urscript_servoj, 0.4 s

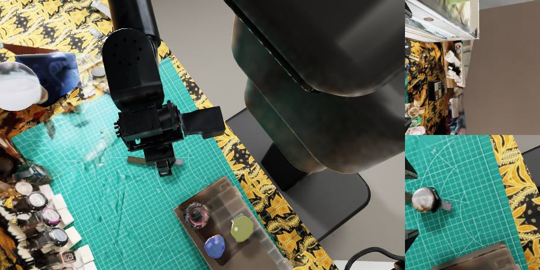R joints -2 -49 59 -126 66 -3 83, 179 -136 77, 0 -1 -100, 39 92 -1, 62. L joints 70 11 7 -150 9 3 -2, 262 234 294, 96 -13 -23, -14 -99 -1, 107. Camera 227 83 830, -18 -26 -95, -82 58 0
servoj([-0.0370, -0.8475, 1.0214, -2.2034, 1.1503, -0.0519, 1.4440]) # right
rq_move(108) # right
servoj([1.2175, 0.1959, 0.1301, -2.6227, 0.1657, 0.0551, -0.0327]) # left
rq_move(0) # left

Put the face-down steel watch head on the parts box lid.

servoj([-0.0183, -0.8795, 1.0064, -2.2218, 1.1492, -0.0316, 1.4283]) # right
rq_move(111) # right
